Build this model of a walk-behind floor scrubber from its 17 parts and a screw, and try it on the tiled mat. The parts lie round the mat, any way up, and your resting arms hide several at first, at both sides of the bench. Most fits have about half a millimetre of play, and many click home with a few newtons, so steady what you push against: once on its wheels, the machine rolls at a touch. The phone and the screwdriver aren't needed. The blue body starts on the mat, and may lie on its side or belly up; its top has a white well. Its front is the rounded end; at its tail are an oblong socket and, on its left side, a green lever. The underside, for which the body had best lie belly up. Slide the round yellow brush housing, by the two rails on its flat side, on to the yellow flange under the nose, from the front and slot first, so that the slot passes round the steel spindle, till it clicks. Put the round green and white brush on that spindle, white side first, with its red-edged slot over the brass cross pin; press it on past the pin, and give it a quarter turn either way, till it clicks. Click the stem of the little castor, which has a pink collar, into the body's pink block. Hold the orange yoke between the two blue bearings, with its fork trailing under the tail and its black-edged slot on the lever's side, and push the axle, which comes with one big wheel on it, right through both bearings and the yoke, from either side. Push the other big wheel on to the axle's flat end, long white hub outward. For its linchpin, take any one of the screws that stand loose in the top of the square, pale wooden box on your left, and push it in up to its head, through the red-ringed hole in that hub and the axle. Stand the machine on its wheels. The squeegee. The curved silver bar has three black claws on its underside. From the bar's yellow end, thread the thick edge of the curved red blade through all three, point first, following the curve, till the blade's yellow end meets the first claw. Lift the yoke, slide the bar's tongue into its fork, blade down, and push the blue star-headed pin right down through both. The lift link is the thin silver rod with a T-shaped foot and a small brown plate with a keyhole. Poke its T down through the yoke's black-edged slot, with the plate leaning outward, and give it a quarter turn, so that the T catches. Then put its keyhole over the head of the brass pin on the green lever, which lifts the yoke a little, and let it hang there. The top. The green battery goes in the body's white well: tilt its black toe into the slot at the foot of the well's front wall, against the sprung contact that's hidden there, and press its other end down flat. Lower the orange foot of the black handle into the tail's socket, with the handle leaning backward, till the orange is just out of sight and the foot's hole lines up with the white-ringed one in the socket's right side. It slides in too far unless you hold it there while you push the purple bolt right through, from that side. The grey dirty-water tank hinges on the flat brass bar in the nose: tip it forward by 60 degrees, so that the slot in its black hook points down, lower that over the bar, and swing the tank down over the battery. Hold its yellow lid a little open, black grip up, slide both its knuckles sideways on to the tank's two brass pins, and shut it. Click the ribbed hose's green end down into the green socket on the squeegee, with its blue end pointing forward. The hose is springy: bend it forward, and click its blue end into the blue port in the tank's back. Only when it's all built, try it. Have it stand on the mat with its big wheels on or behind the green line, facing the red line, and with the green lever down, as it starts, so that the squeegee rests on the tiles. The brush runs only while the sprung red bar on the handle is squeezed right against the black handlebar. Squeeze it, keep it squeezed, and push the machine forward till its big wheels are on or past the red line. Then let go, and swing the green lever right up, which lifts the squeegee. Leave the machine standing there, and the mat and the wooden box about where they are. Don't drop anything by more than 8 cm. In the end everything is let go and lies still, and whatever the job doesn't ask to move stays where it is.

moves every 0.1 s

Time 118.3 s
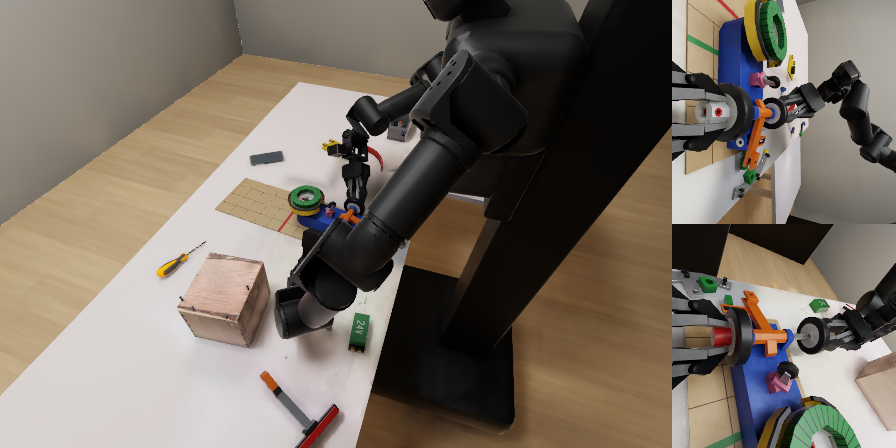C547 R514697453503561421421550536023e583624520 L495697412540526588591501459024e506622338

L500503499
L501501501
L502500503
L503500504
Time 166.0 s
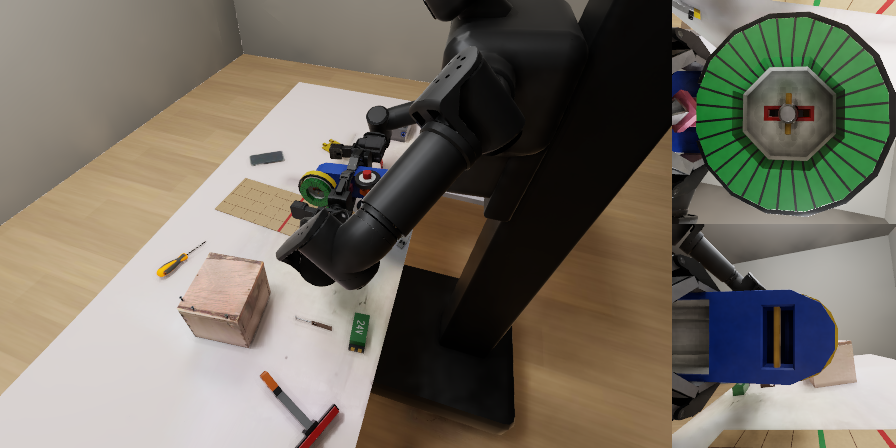C547 R507667442466499406511599495080e592631509 L509667446534501594488401505080e498611332

hold
hold
hold
L500499500501500500514
L500499500501500500512
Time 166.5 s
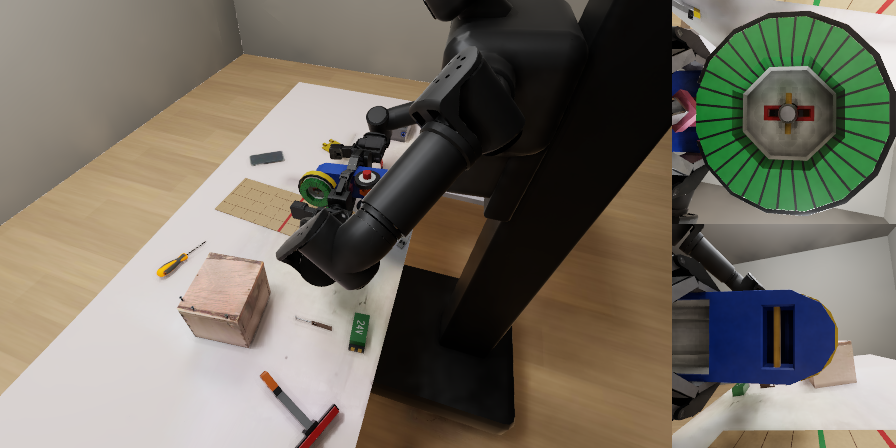C547 R507667442466499406511599495080e591631509 L509667446534499594488401504086e498611332

L500500500500500500510
L499503499
L499503498
L499503498
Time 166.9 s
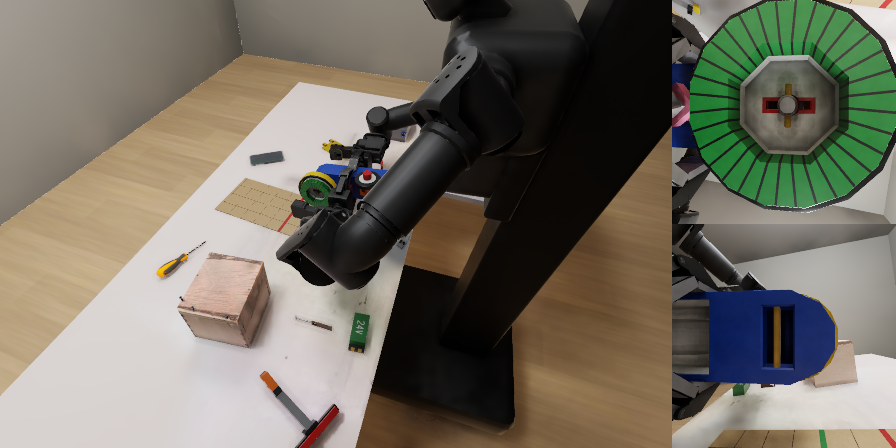C547 R507667442466499406511599495080e591631509 L509666446534499594487401503092e498611332

L499503498
L496504490
L493504482
L490504476
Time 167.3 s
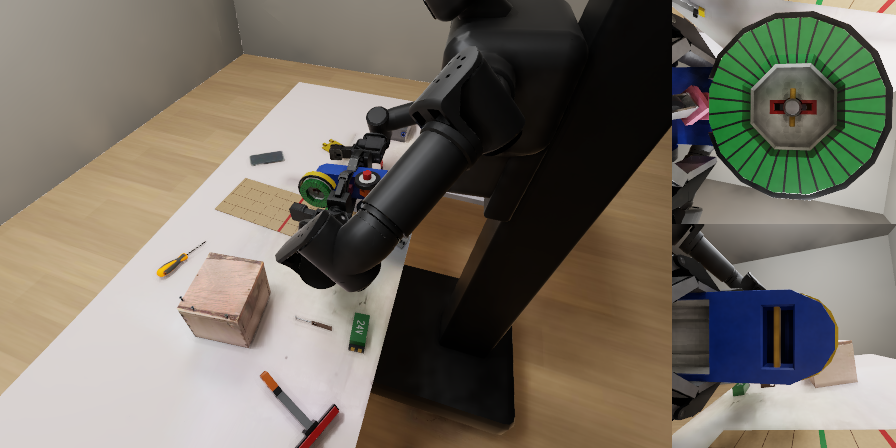C547 R508668442466500406511599496080e591631509 L508666442534498594487401503092e499610330

L488504474
R500494499 L489508473
R499492497 L490509473
R499495498 L482502479497500501500
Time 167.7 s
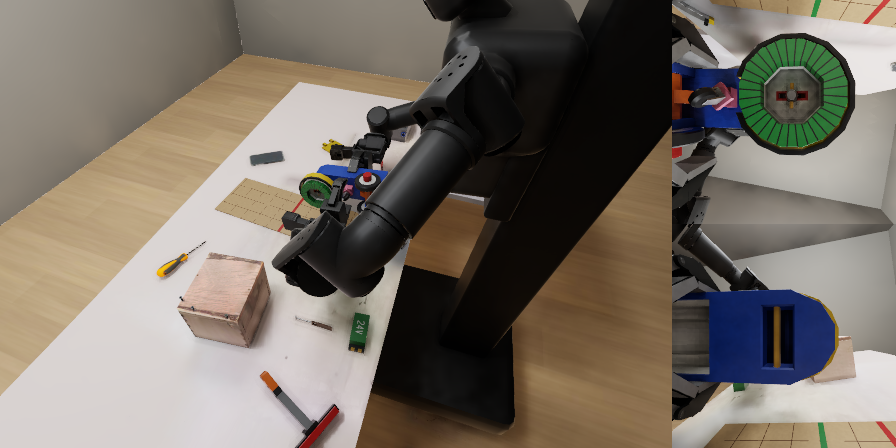C547 R508669443466501406512599496080e592631509 L504664433534497594486401502092e499606326

R499495498 L474494485
R499495498 L468489488
R499495498 L468489488
R499495498 L468489488
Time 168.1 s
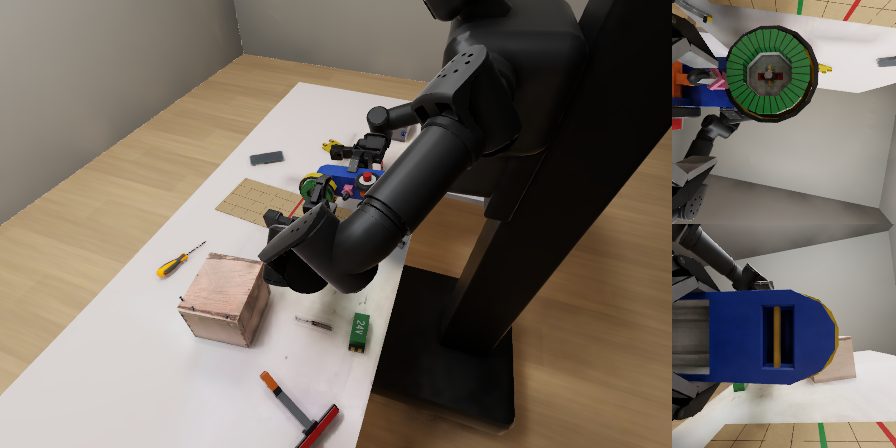C547 R508669443466500406512599496080e592631509 L493658429535497594486401502092e496601325

R499495498 L468489488e496494499
R499497498 L467489488e496495501
R499498499 L468490489498499502500
R494502500508500497490 L480497492
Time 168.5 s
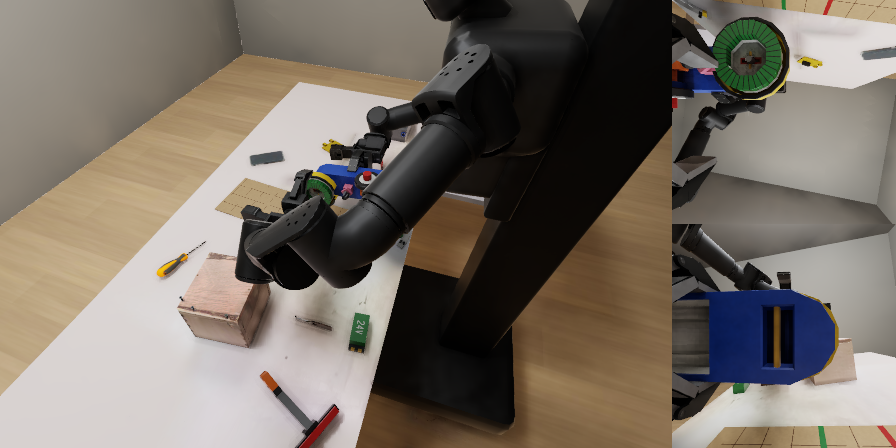C547 R507669442466503406513599499080e591631509 L481651426534497594487401502092e494598325

R488507502516499495490 L492504496
R486505503517499495490 L499508497
R485505503517499495490 L499508497
R485505503517500495490 L500508497
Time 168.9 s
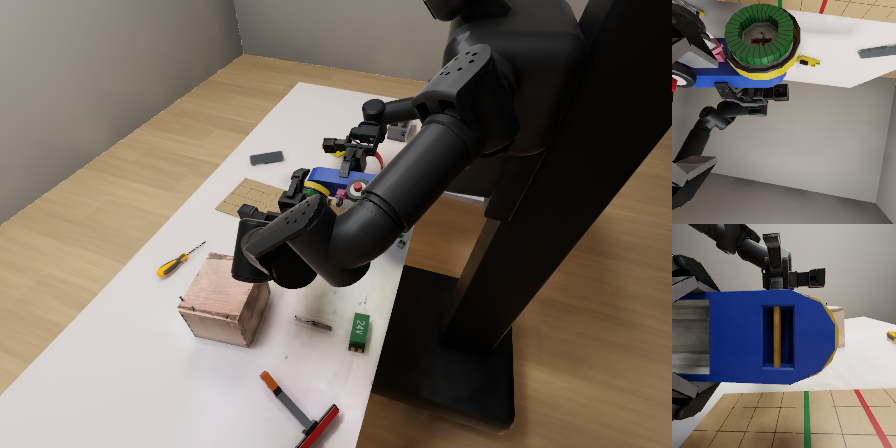C547 R502673444468531410522594524080e589631510 L480650426534497594487401502092e494598325

R485506502518500495490 L500508497
R486506501517499495490 L500508497497500501500
R486506502517498495490 L499508497497500501500
R485505502518499495490 L499508497
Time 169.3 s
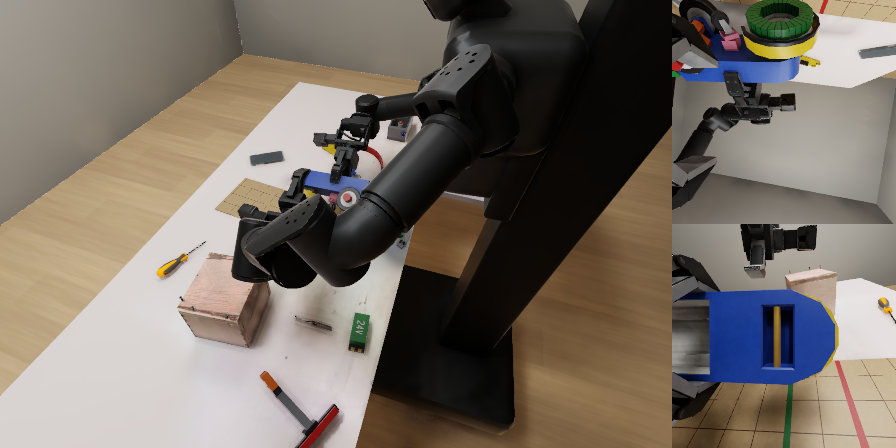C547 R496677446473557422530582549080e584630511 L480650426534497594487401502092e494598325

R485505501518499495490 L499508496
R486505500517498495490 L499508496
R485505501517499495490 L499508497
R484505501517499496490 L499508497
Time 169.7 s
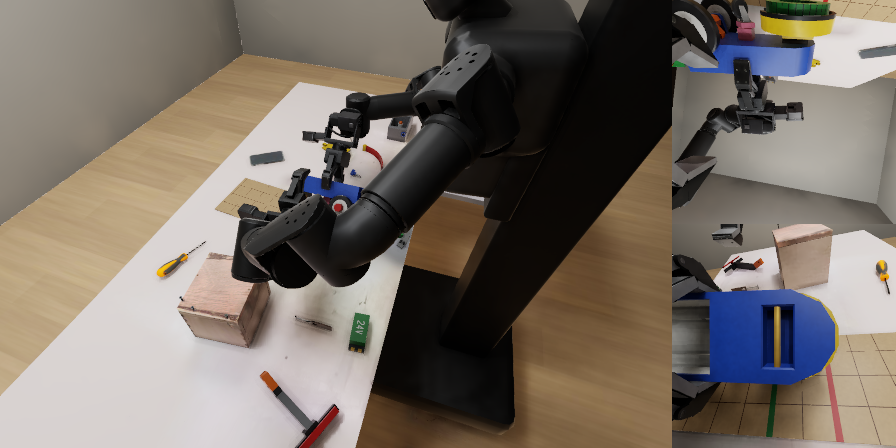C547 R491681447480578440536562569080e575631509 L480650426534497594487401502092e494598325

R484505500517499496490 L499508496
R484506501518499495490 L499508496
R485507502518499494490 L499508497
R484507502518499494490 L499508497
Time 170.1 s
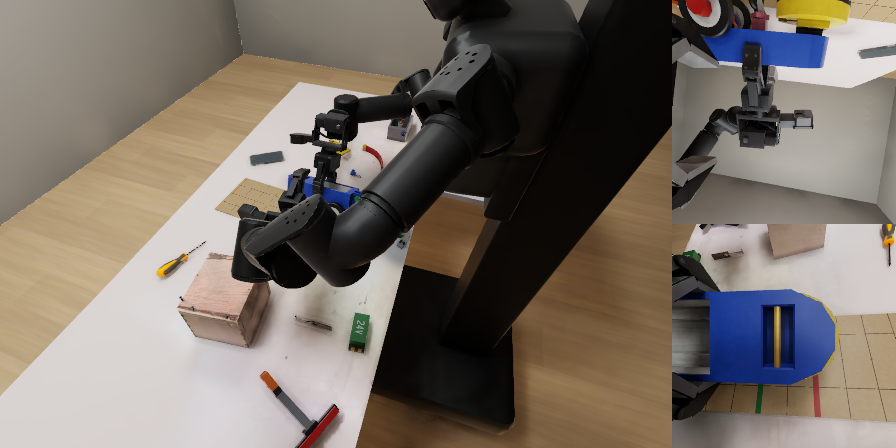C547 R486684448488592463540539583080e564630505 L480650426534497594487401502092e494598325

R484507503519499495490 L499508497
R484507503519499495490e465489494 L499508497
R484507503519499495490e463486495 L499508497
R485510506518499495490 L500506497
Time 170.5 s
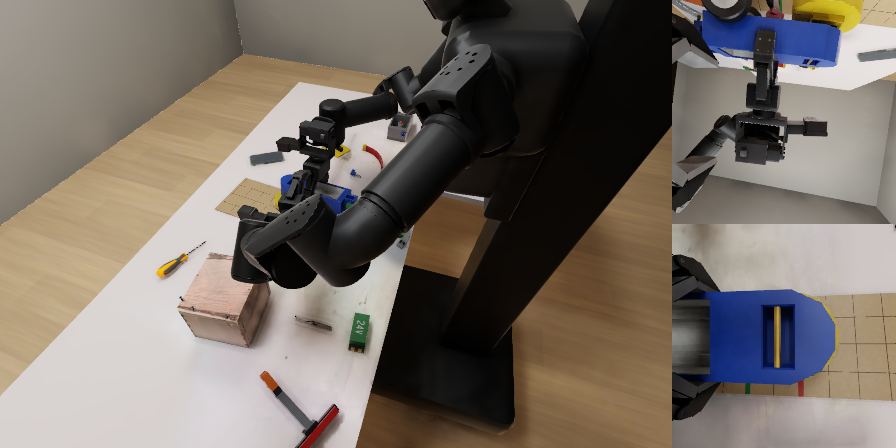C547 R480687450497599488541512590080e552627501 L480651425534499594488401503092e494598325

R487512504516499496490 L500503498
R492508504510499497490 L500502499
R496508502504500499490e487489506 L500502499
R498510504e490488512
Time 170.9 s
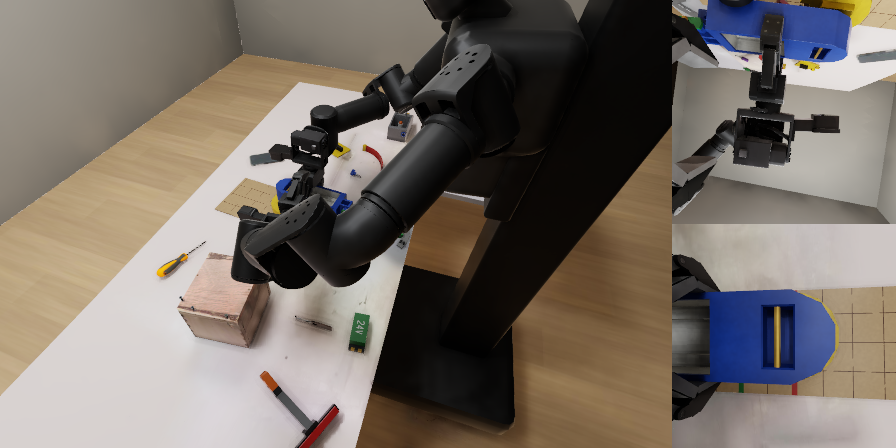C547 R478691449500600497541503591080e544624498 L480652425534499594488401504092e494598325

R499511508503499501490
R499509507
R499508506
R499506505e492491507
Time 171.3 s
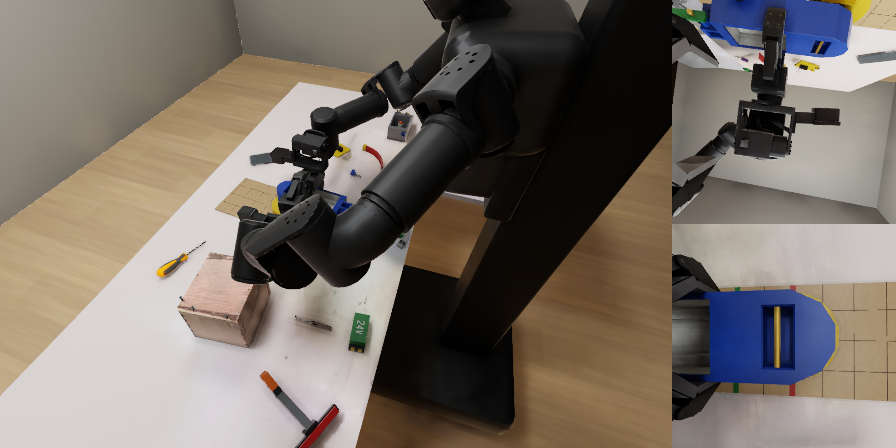C547 R478695449500600497540503591080e543623500 L480652425534500594488401504092e494598325

R499505504e490489508
R497504507503500500490
R498504506
R499505504
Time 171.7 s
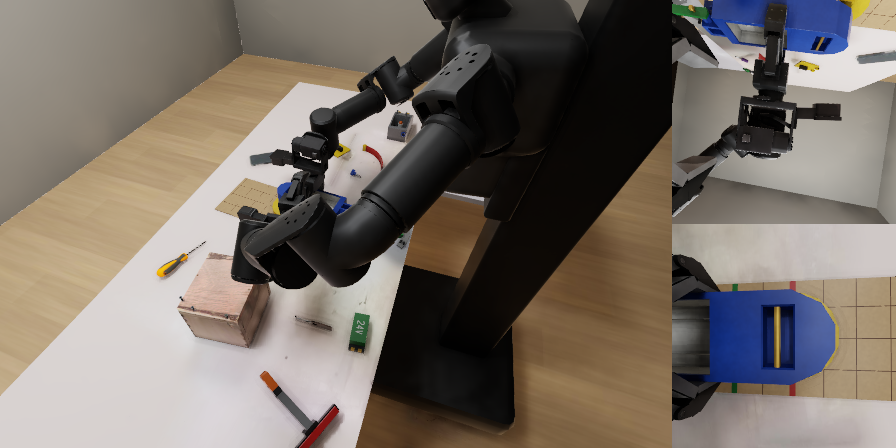C547 R478696450501600498541502591080e541620501 L480652425534500594488401504092e494598325

R499503502e495494504
R499501503e495494504
R497500506
R498500505
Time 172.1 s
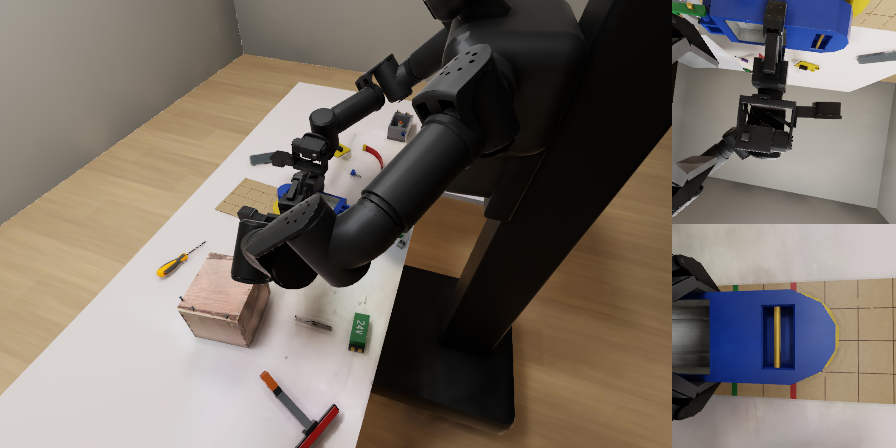C547 R478697449500600498541502591080e540619502 L480652425534500594488401504092e494598325

R498500505
R498500505
R499500505
R499501505
R499501505
R499501505
R499501505
R499501505
R499500503
R499500503
R499500502
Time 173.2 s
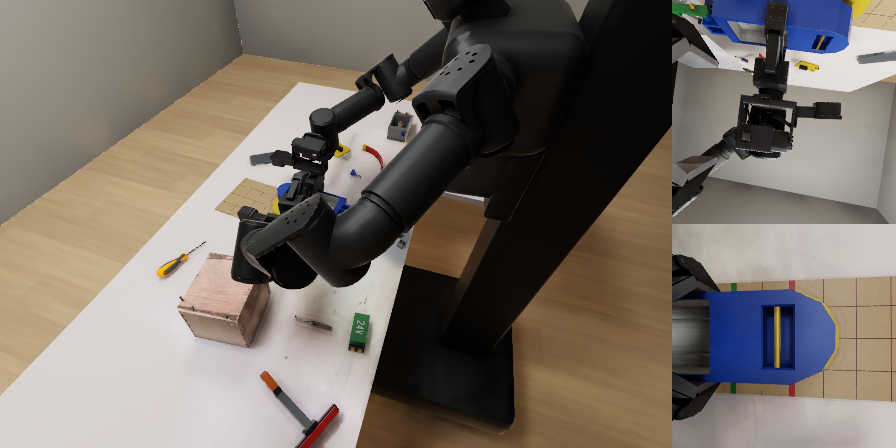C547 R477697450500600499541501591080e540619502 L480652425534500594488401504092e494598325

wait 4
R500500500
R501501500
R501501499500500500514
R501501499500500500514
R501501499500500500512e498497503
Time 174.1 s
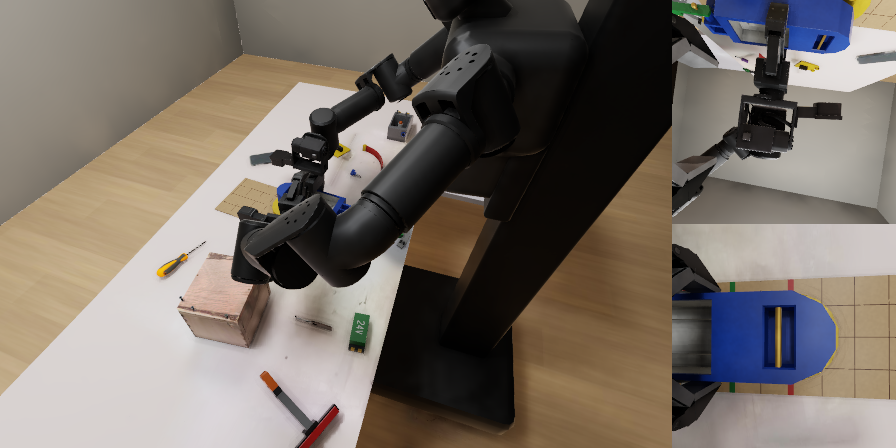C547 R477697450500600499541501591091e540619502 L480652425534500594488401504092e494598325

Re498497503
hold
R502501500
R502501499
R502493499
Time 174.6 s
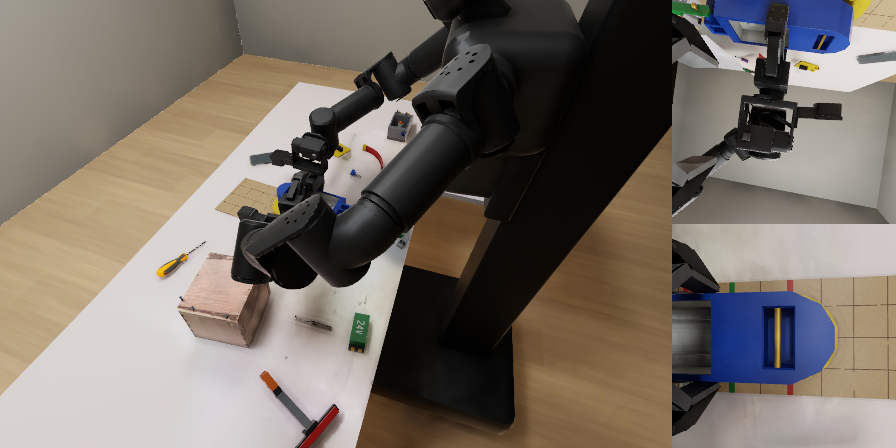C547 R477696450500600500541500591093e539618503 L480652425534500594488401504092e494598325

R502486499
R500473500
R500462500
R498475499e495488512
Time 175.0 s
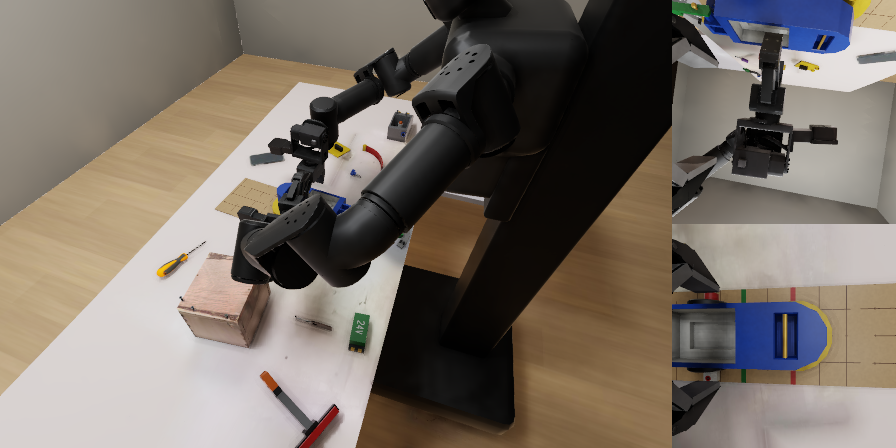C547 R478685450500600499541501591093e539616506 L480652425534500594488401504092e494598325

R499493499e495491507
R501501502
R502501500
hold
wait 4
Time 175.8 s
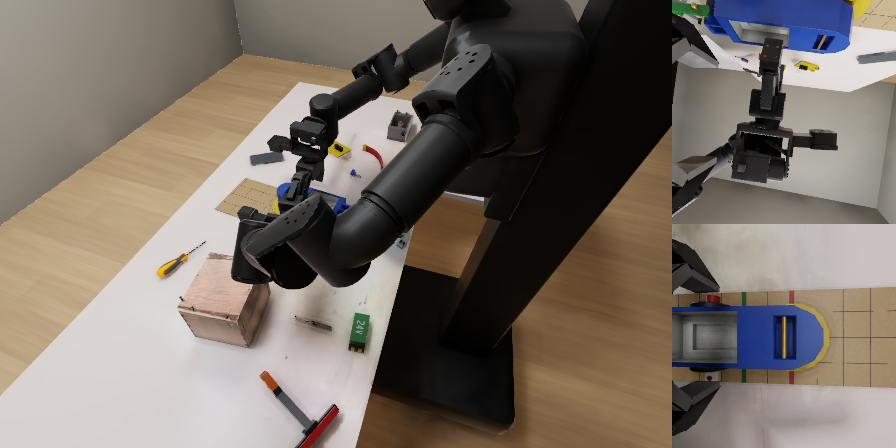C547 R477684450500600499541501591093e539614508 L480652425534500594488401504092e494598325

R515501501500503500460
R529501503500507500460
R537502503500508500464
R536501502500508500483e521499521
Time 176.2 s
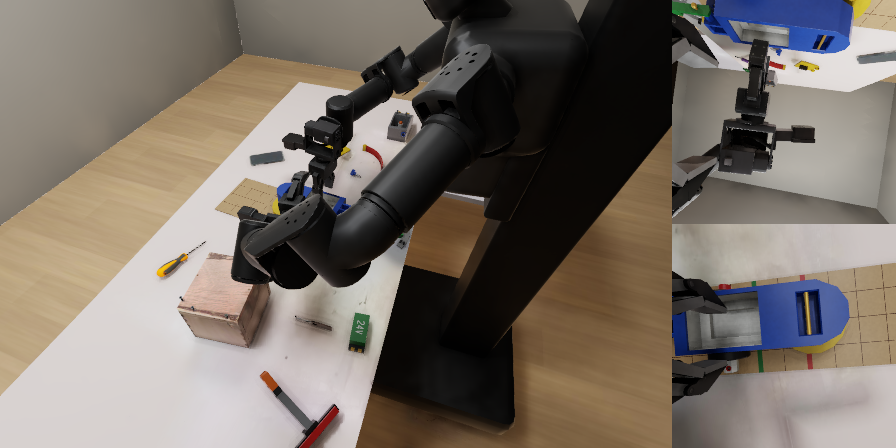C547 R488684452500600500550500586052e547617513 L480652425534500594488401504092e494598325

R536500502499508499494e517495521
R535499504500507500500
R536500503500507500500
R538502502500508499500
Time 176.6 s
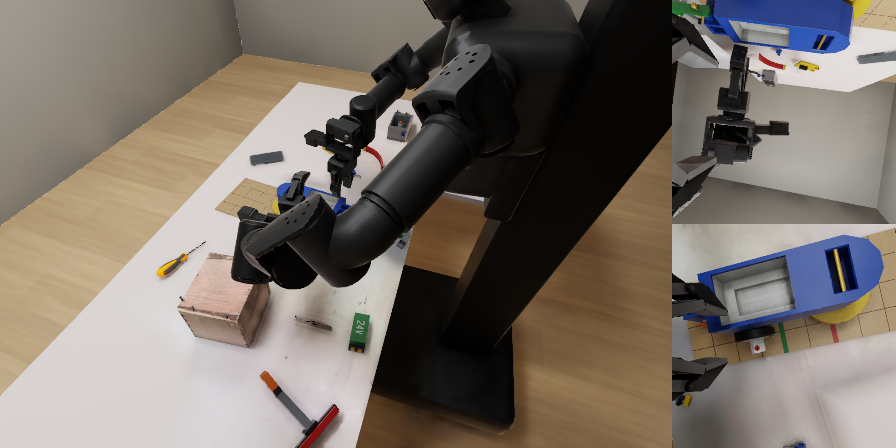C547 R503684453500600500561500580048e556617520 L480652425534500594488401504092e494598325

R537501502500508499500e517496513
R537501501500508499500e514494514
R535500503500507500500
R536500503500507500500
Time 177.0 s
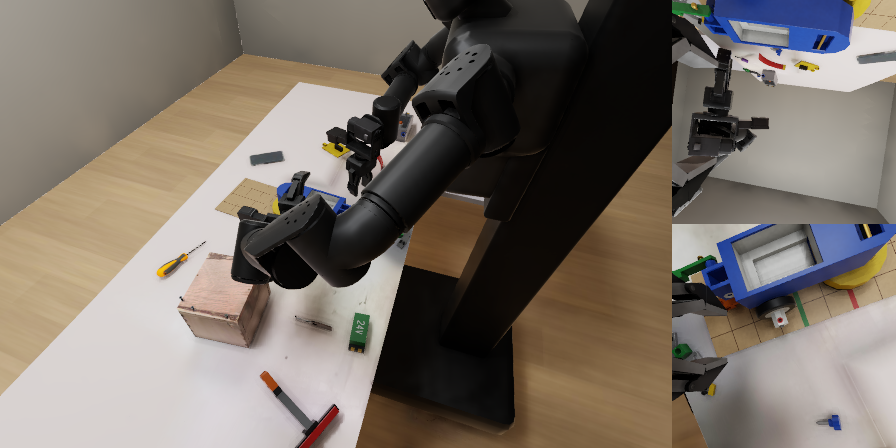C547 R517684455500600500570500571048e564616525 L480652425534500594488401504092e494598325

R538501503500508499500
R538501502500508499500e517498508
R538501502500508499500e515496507
R536500502500507500500
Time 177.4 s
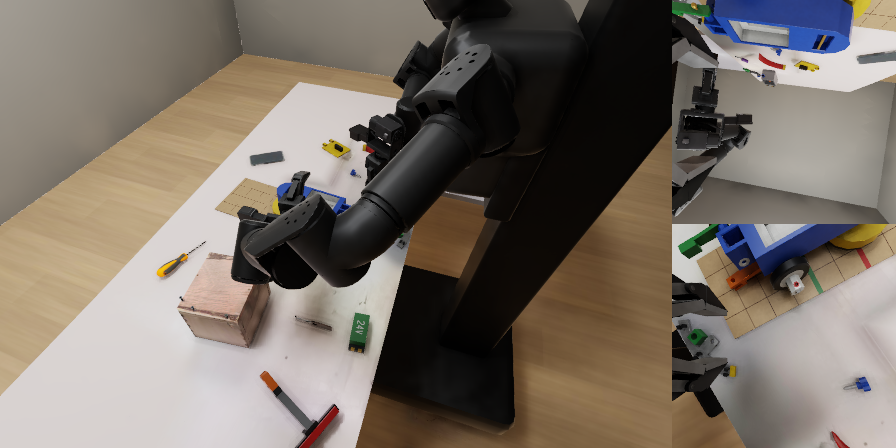C547 R531684456500600500579500562048e572616527 L480652425534500594488401504092e494598325

R537500502499507499500
R538501502499508498500
R536503502500508499500
R537506502500508499500
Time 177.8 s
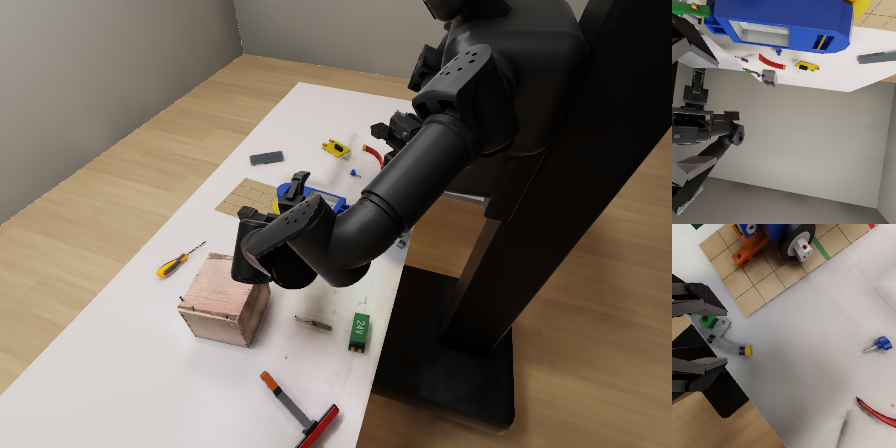C547 R545685458500600500586500552048e581616528 L480652425534500594488401504092e494598325

R524504501500504499500
R513513500500501499500e500500500
R506519500500502500500e496502499
R506520501
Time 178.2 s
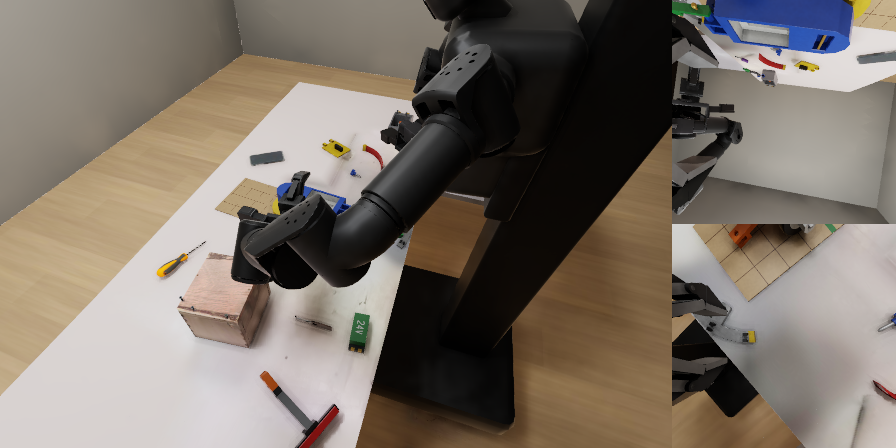C547 R551690458501600500588499548048e584616528 L480652425534500594488401504092e494598325

R503516500
R502514500
R500512499
R500509499
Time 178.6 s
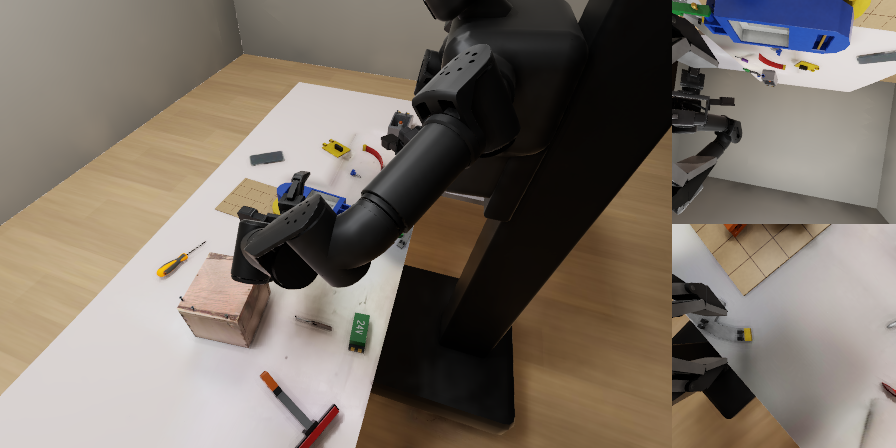C547 R552696458501600500588499548048e584617527 L480652425534500594488401504092e494598325

R499508499
R499508499
R499508499e493501499
R499508499e492501499
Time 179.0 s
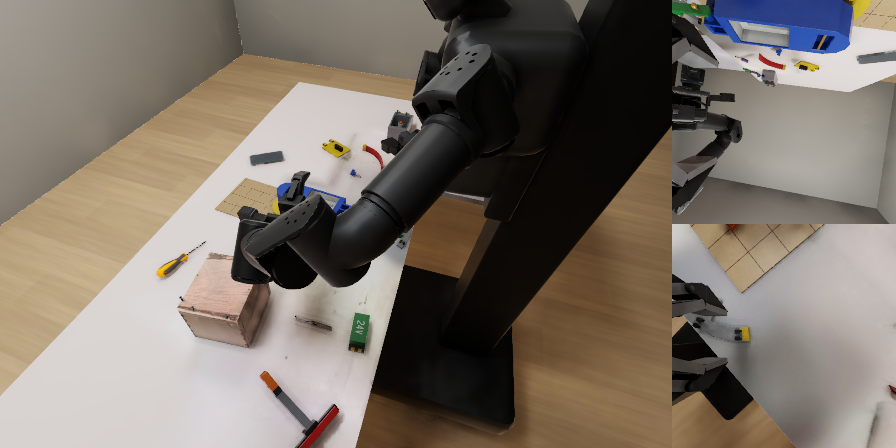C547 R552699458501600500588499548048e583618527 L480652425534500594488401504092e494598325

R498504500
R498501500
hold
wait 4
R500515499
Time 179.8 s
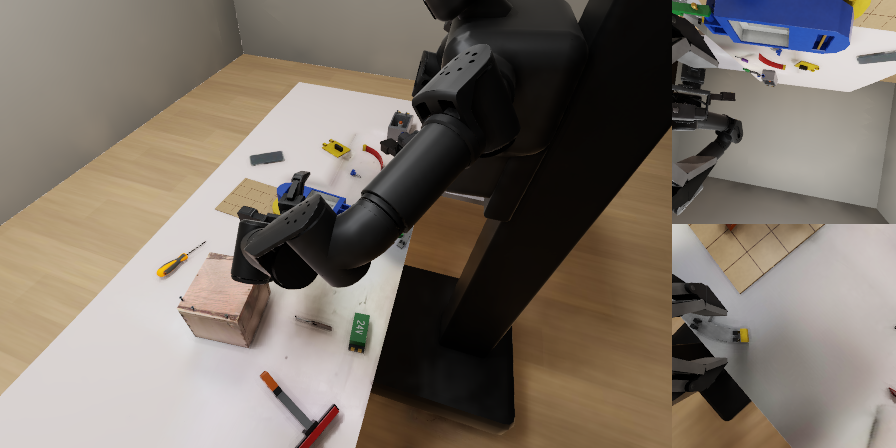C547 R551701458501600500588499548048e582618526 L480652425534500594488401504092e494598325

R500529499
R501529500
R501523500
R500519500
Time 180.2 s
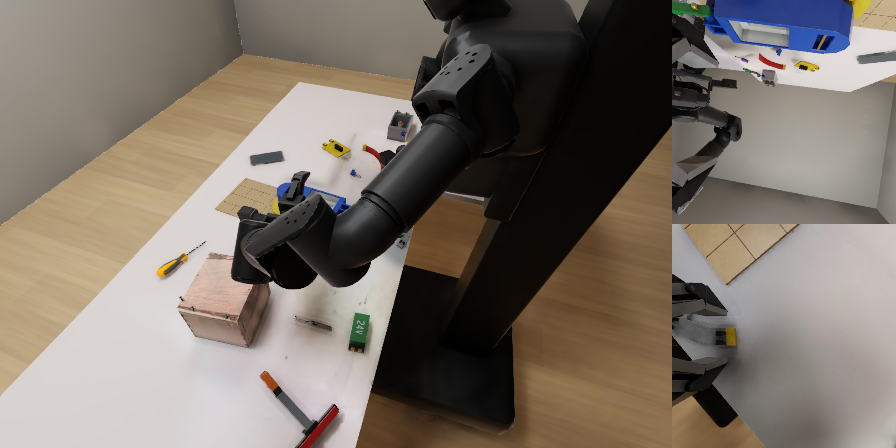C547 R551711458501600500588499548048e582621524 L480652425534500594488401504092e494598325

R501517500
R501510500
R501503500
R500500499500500500460
